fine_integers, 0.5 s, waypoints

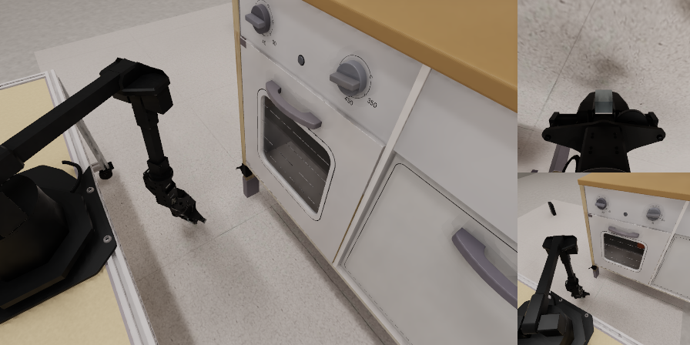R 235 146 47, 27 18 -95, -55 84 0, 22. Camera 151 -314 742, 35 54 -76, 84 -54 0
23518,14590,4704,-8062,27052,1343,2155

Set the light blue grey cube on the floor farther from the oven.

23244,15215,2378,-8369,26927,1417,1412
